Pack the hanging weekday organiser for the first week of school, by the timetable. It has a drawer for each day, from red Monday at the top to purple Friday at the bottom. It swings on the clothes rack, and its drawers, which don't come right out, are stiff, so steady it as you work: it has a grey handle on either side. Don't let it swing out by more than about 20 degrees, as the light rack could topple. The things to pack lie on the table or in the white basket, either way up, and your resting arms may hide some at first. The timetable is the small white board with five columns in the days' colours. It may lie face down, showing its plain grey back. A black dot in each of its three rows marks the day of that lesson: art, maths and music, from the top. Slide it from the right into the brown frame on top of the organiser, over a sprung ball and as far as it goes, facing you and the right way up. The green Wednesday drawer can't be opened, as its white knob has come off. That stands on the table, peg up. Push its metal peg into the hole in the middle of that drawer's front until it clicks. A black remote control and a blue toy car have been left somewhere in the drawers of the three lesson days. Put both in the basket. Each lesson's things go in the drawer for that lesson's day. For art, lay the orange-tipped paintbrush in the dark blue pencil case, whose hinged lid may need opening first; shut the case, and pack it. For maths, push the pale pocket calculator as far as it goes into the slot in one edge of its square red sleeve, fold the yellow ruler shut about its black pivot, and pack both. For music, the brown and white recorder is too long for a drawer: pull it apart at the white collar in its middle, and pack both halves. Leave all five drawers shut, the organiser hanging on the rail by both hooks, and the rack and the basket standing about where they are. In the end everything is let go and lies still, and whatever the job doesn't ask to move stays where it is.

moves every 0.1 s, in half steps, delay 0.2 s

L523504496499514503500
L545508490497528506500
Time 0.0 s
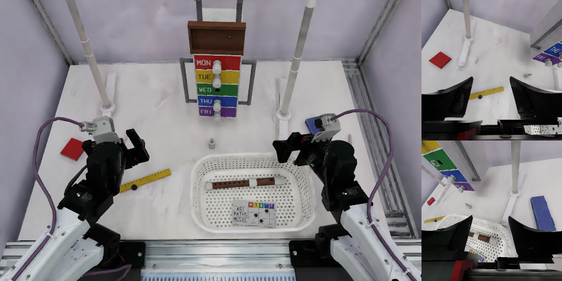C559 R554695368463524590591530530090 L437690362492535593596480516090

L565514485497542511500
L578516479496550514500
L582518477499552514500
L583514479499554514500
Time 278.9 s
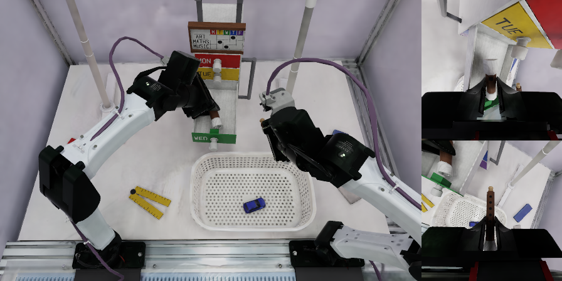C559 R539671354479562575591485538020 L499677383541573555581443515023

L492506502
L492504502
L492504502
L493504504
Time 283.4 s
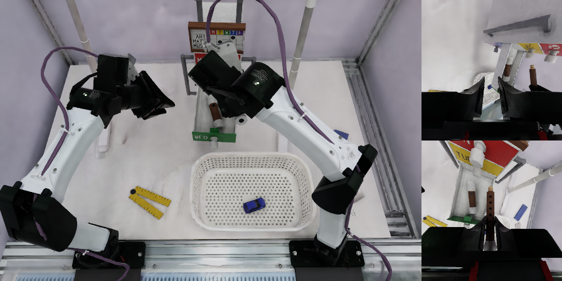C559 R514658373504568573595475519020 L468672382546565560573434516031

R493506500499504494490 L498494489507508496500
R493506500500504496490 L499492491507508496500
R493506500 L501494490507508496500
R489508502 L501494490505506497500
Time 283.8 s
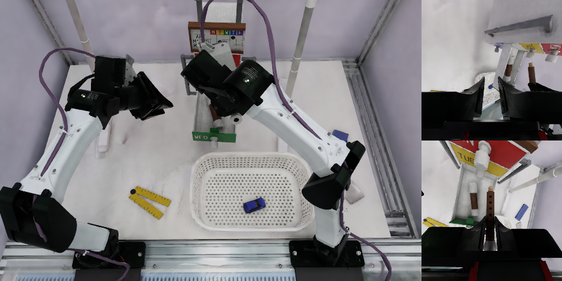C559 R512660374506569572595474518020 L467673382546565560573434515031

R488508503500504496490 L501494490505506497500
R486510504500504496490 L501492490505506497500
R488508503 L500494496503504498500
R495506496
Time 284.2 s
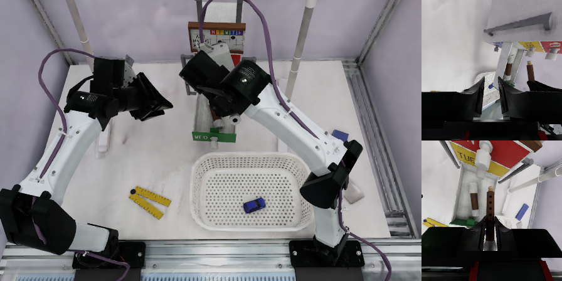C559 R511661375506570571595474517020 L467672381548564561573433513031

R499498494
R499496494 L501504502
R499496494 L501504502
R500494496 L501504502
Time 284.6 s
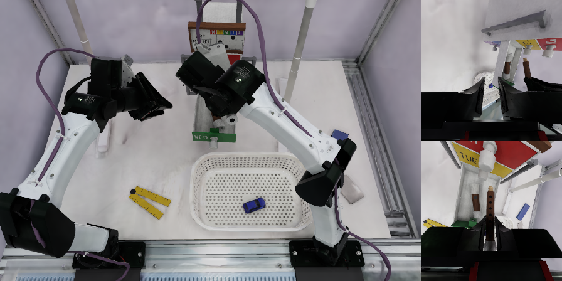C559 R510662375507570571595474516020 L467671380550562561572432510031

R500496496 L501504502
L501504502
R503504501 L501504502
L500504500
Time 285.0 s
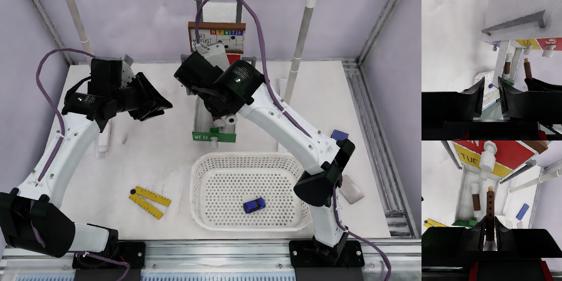C559 R509661375508569571595473516020 L467671380550562561572432510031

L500504500
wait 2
R501516502504498500490
R502534503507498500490
R498546508508498502490
